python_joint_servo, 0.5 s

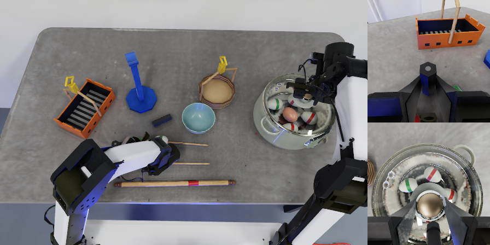R joints -11 108 109 -68 -1 0, 432 -393 182, 33 -8 -94, -20 -98 1, 44. L joints -46 117 67 -63 -60 -118, 304 206 45, 47 75 -46, 85 -53 1, 23. Camera -6 -1 852, 45 -1 -89, 1 -100 2
right.servo_j([-0.198, 1.887, 1.901, -1.190, -0.013, -0.005])
right.gripper.move(0.044)
left.servo_j([-0.803, 2.037, 1.169, -1.100, -1.055, -2.066])
left.gripper.move(0.023)

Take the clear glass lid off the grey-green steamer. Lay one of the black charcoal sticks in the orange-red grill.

right.servo_j([-0.218, 1.948, 2.202, -1.425, -0.018, -0.005])
right.gripper.move(0.000)
left.servo_j([-0.770, 1.901, 1.247, -1.258, -1.025, -2.077])
left.gripper.move(0.000)
